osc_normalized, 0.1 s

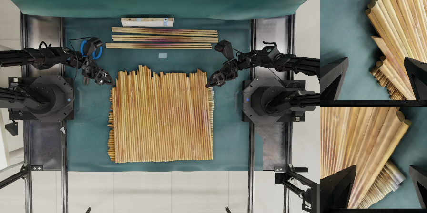R 83 -225 35, -35 62 -70, 36 -60 -71, 60. L 84 217 33, -35 -62 -70, -37 -60 71, 61. Camera -1 0 850, -3 -1 -100, 1 -100 1

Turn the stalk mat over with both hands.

[0.000, 0.000, 0.000, 0.000, 0.000, 0.000, -0.99, 0.000, 0.003, 0.000, 0.000, 0.000, 0.000, -0.99]
